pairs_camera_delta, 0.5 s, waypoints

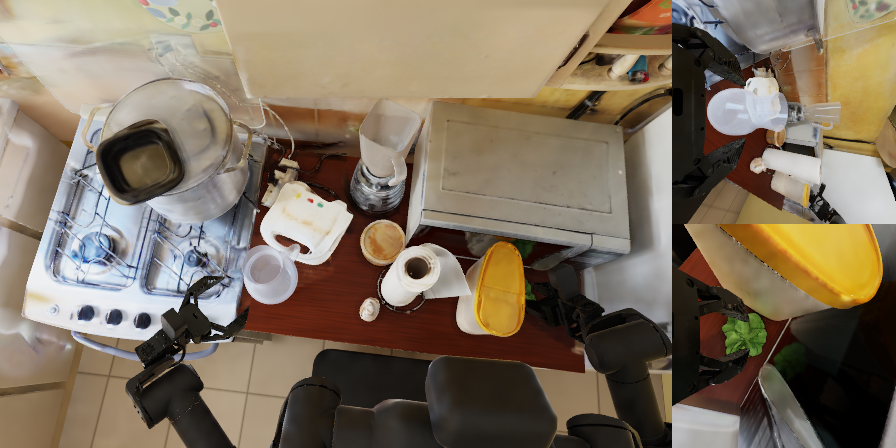R 510 181 1159, -18 -15 97, 92 -37 11, 53. L -232 159 1059, 68 -51 52, 69 69 -22, 95. Camera 1244, 0 -30 -96

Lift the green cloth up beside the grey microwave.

R: position x=-1 y=+11 z=+42 rotation rx=-0.2 ry=+0.0 rz=+0.0 grip=-1 | L: position x=+0 y=+0 z=+0 rotation rx=+0.1 ry=+0.0 rz=-0.1
